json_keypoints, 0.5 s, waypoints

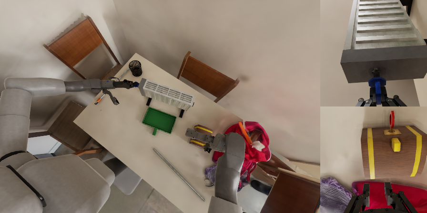R 488 -382 162, 3 -7 -100, 97 24 1, 24. L 543 168 155, 60 -80 0, -1 0 -100, 7. Camera 353 -161 871, 22 16 -96, 58 -81 0
{"right": {"points": [484.2, -373.7, 281.8, 466.5, -387.0, 161.9, 509.1, -376.3, 162.4]}, "left": {"points": [471.0, 263.6, 155.0, 543.2, 167.8, 141.3, 543.5, 167.9, 168.3]}}

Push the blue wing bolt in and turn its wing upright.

{"right": {"points": [484.3, -373.7, 281.7, 466.7, -387.1, 161.8, 508.8, -376.6, 162.3]}, "left": {"points": [472.8, 259.5, 156.5, 545.2, 163.8, 146.6, 545.3, 163.9, 166.6]}}
